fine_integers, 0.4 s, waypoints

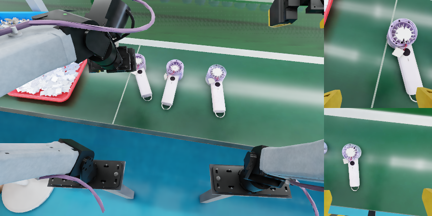R 270 -275 309, 46 0 -89, 0 -100 0, 93. L 288 162 158, 56 12 -82, 13 -99 -5, 72. Camera -90 -3 549, 51 4 -86, 4 -100 -2
27046,-27454,30877,-30495,27,-7477,9300,28776,16171,15789,-29071,-1702,-9149,7218

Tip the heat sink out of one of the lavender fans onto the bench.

27045,-27454,30878,-30495,27,-7477,9300,31256,9550,7042,-27124,-4658,-11725,6693
